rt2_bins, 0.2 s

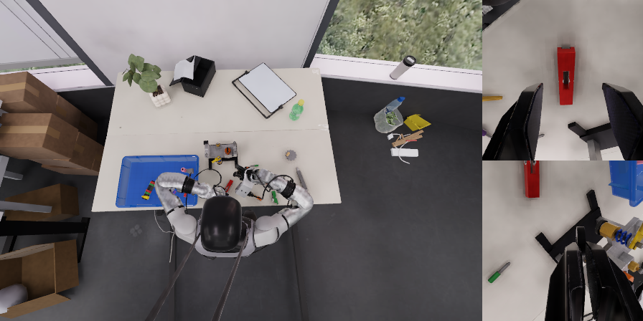R 239 -32 149, 23 55 -80, 27 75 60, 5. L 168 36 63, 24 -11 -96, 45 89 1, 46. Camera 19 -43 1053, 30 0 -95, 3 -100 1

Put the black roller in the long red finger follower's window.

0 128 128 128 128 128 128 255 128 128 128 128 128 128 113
